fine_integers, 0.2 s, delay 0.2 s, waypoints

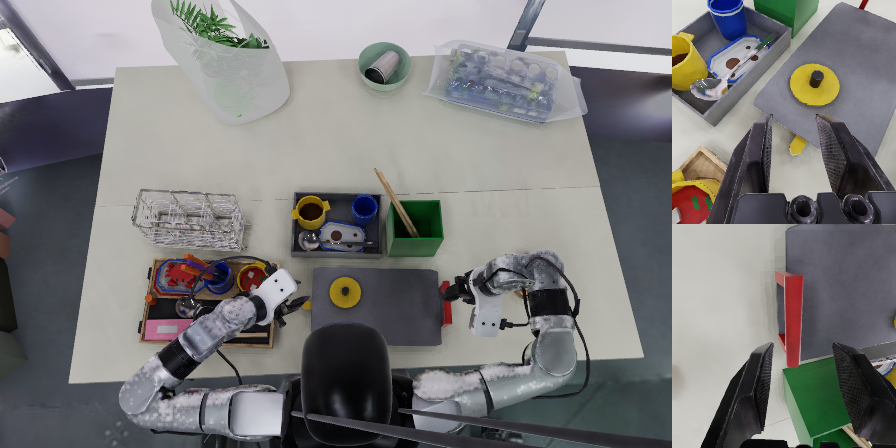R 206 -226 120, 2 34 -94, 5 94 34, 40. L 227 78 118, 42 -67 -61, -85 -53 0, 30. Camera -26 20 1103, 37 -1 -93, -3 -100 0
20648,-22593,12011,791,30843,5328,4016,22652,7767,11775,21829,-12018,10646,3010

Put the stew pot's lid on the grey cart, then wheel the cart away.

done
